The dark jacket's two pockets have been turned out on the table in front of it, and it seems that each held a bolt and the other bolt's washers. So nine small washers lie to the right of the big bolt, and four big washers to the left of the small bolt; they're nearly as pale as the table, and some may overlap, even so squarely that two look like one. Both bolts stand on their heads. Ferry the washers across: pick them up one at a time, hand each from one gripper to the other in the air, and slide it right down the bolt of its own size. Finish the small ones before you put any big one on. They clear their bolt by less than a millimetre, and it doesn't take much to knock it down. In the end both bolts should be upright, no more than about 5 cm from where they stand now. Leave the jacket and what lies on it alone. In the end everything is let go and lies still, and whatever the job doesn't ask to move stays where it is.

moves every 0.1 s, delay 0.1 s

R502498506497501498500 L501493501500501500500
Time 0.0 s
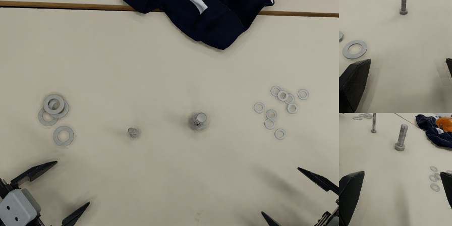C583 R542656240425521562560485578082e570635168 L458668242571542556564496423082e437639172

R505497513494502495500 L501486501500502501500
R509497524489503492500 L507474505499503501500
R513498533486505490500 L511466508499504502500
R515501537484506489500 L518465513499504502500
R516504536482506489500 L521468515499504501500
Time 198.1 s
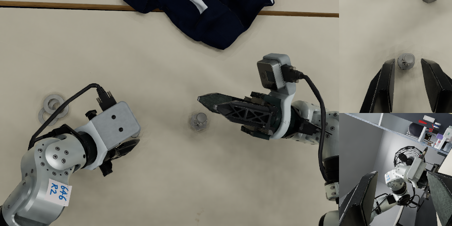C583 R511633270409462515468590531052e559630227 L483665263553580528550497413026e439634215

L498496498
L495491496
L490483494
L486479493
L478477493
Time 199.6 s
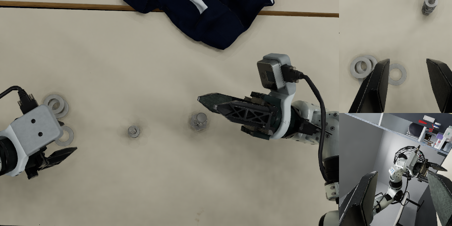C583 R511633270409462515468590531052e559630227 L457660261553580528550497413038e427625204

L491504502500499502500
L492504502
L492507501
L493507501
L494506500
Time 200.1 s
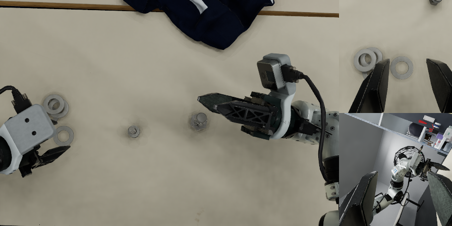C583 R511633270409462515468590531052e559630227 L454662261551581528550498414038e427626204

L496506500
L497507500
L498505500
L498502499
L498501499
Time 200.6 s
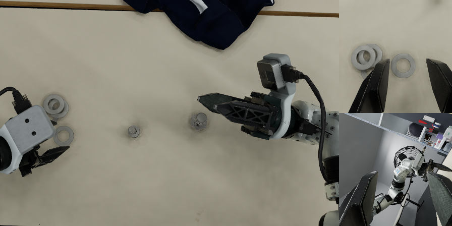C583 R511633270409462515468590531052e559630227 L454664261551581528550498413038e427626204

hold
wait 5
L499502500500504501500
L498504500500507501500
L497507501500511501500
L497507501500512500500
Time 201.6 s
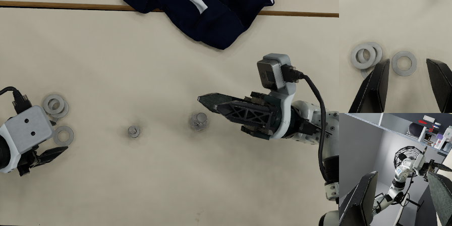C583 R511633270409462515468590531052e559630227 L452666261552582524545498411038e428626205

L498508501500512500500
L499508500500514500500
L500507500500517500500
L499505500500516501500
L499505499500514501500
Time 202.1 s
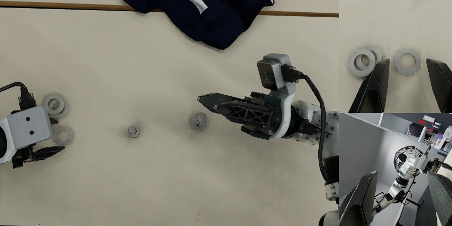C583 R511633270409462515468590531052e559630227 L452668262557581513525498403038e430627209

L500503498499508501500
L501501499500504500500e500495504
Le498494502
L503499500
L503499501
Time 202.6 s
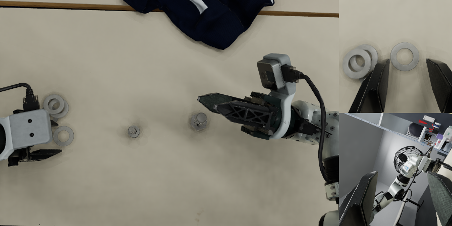C583 R511633270409462515468590531052e559630227 L451670261556582507517497402038e430626211

L502498502
L502498502
L501498501
hold
hold
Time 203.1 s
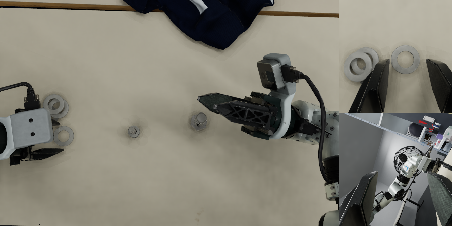C583 R511633270409462515468590531052e559630227 L452669261557582508517497402038e430626211

L501502500
L501504500
L501505500
L501506499
L501505499
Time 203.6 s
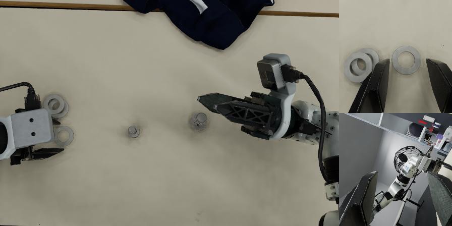C583 R511633270409462515468590531052e559630227 L452670261557582508517498402038e430625211

L500505499
L500505499e499495502
L500505499e499494502
L500503499
L501504498
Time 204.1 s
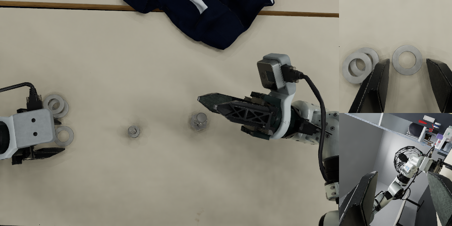C583 R511633270409462515468590531052e559630227 L452672261557582508517498401038e430625212

L499502499
L499502500
L499502499
L499503499
L500502499
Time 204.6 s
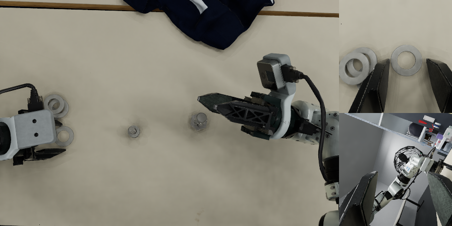C583 R511633270409462515468590531052e559630227 L452672261557582508517498402038e430624212

L500503499
L500503499
L500504499e500496502
L500504499e500496502
L500504498
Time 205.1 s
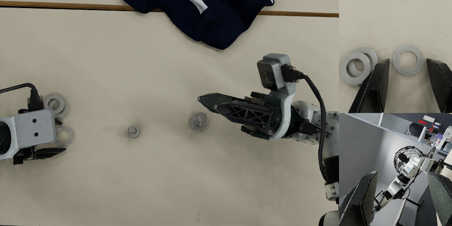C583 R511633270409462515468590531052e559630227 L452672262557582509517499401038e430624212

L500500500500500500500
hold
hold
hold
L500502499
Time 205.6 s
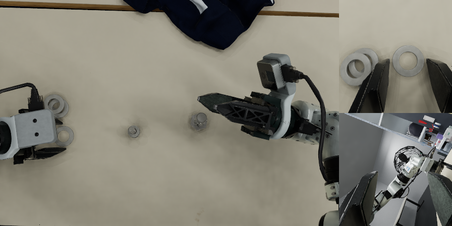C583 R511633270408463515468590531052e559630227 L452672262557582509517499401038e430623212

R499500500 L499503497498500500500
L499503497
R498499500 L499503497
R498499499 L500503498499499500461
R498498499 L500503498499499500461
R498498499 L502497499499500500466
R498498500 L503490500499500500466
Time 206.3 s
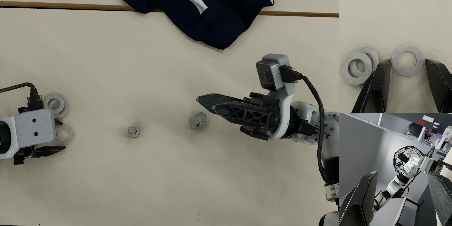C583 R510633270408463515469590531052e559631227 L452672262557582509518499402035e430623212

L505478500501501496466
R499499500 L507466501505501491490
R498499499 L513459502509502485490
R498499499 L519457501511503481490
R498499499 L525458500512503479490
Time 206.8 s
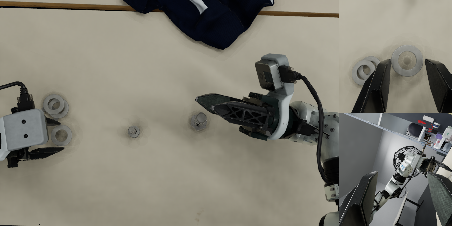C583 R510633270408463515469590531052e559631226 L455661261567574512517501401035e427620209

L529457501514503478490e493492489
R498500499 L532460500514503479490e494495491
L535462500513503478490
R498499499 L537466499512503478490
L538464502514502478490
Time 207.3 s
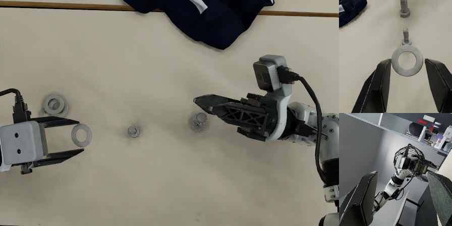C583 R509633269408463515469590531052e559631226 L468647260585548519515513402035e426620205

L526474501510502485490
R499500499 L526476501510501486490
L530476502510501484490
L524481501509501487490
R499499500 L525481501509501486490
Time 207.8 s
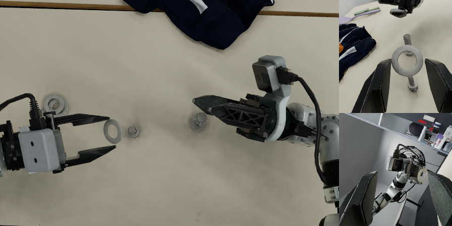C583 R509632269408463515468590531052e559631226 L480639261594526522517522404035e427624205

R499500500 L530480502510501484490
L525483501509502487490
R499500499 L525488501509502489490
L525489503509501488490
L527489504508501487490
